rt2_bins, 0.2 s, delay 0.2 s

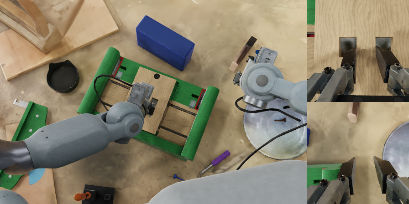R 386 -304 240, 29 -20 -94, -56 -83 0, 27. L 411 20 157, 39 -25 -88, -54 -84 0, 26. Camera 109 56 1221, 26 -5 -96, -20 -98 0

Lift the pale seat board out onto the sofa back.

0 128 128 128 128 128 128 188 122 174 136 128 128 168 219
